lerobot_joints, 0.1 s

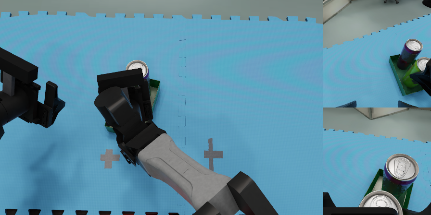R joints 42 131 92 2 24 18, 471 97 111, 81 18 -55, 22 -98 0, 55. L joints 11 99 66 -10 32 24, 445 264 194, 72 -40 -57, -47 -88 2, 74. Camera 121 3 918, 39 1 -92, 2 -100 0
{"right_j1.pos": 41.8, "right_j2.pos": 131.3, "right_j3.pos": 92.0, "right_j4.pos": 1.8, "right_j5.pos": 24.1, "right_j6.pos": 17.6, "right_grip.pos": 74, "left_j1.pos": 11.4, "left_j2.pos": 98.6, "left_j3.pos": 66.1, "left_j4.pos": -9.9, "left_j5.pos": 32.1, "left_j6.pos": 24.2, "left_grip.pos": 99}

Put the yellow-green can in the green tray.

{"right_j1.pos": 41.8, "right_j2.pos": 131.4, "right_j3.pos": 91.9, "right_j4.pos": 1.6, "right_j5.pos": 24.1, "right_j6.pos": 17.6, "right_grip.pos": 100, "left_j1.pos": 11.4, "left_j2.pos": 98.6, "left_j3.pos": 66.1, "left_j4.pos": -9.9, "left_j5.pos": 32.1, "left_j6.pos": 24.2, "left_grip.pos": 99}
